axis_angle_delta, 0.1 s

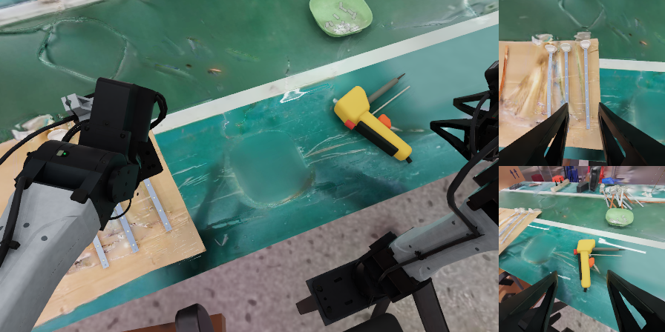R 184 -428 177, 77 36 -53, 38 -92 -8, 70. L 305 98 164, 55 6 -83, 9 -100 -1, 42. Camera 5 19 695, 37 -18 -91, -37 -93 3

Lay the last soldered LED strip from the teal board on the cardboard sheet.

done
